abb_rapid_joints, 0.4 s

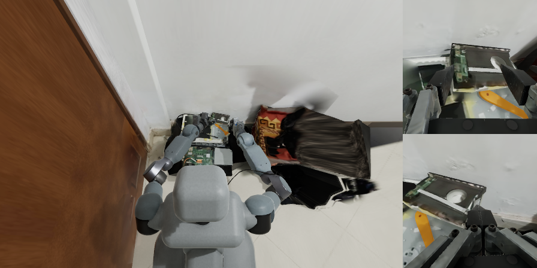R joints -33 60 -8 71 47 -24 7, 716 -198 263, 81 21 -55, 23 -97 -3, 0. L joints 19 -82 18 -52 -58 24 -3, 738 -72 274, 67 -51 -53, -38 -86 35, 63. Camera -111 -15 1631, 47 2 -88, 0 -100 -2
T_ROB_R: MoveAbsJ [-33.0,60.3,-8.3,71.1,47.1,-24.2,7.3], vmax, fine, tool0;
T_ROB_R: g_MoveTo 0.0;
T_ROB_L: MoveAbsJ [19.1,-81.5,18.1,-52.0,-57.6,24.2,-2.7], vmax, fine, tool0;
T_ROB_L: g_MoveTo 63.3;

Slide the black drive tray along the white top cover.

T_ROB_R: MoveAbsJ [-29.6,60.7,-11.1,67.7,49.5,-23.7,7.6], vmax, fine, tool0;
T_ROB_L: MoveAbsJ [16.3,-83.1,18.7,-46.8,-58.0,23.7,-0.8], vmax, fine, tool0;
T_ROB_L: g_MoveTo 64.3;
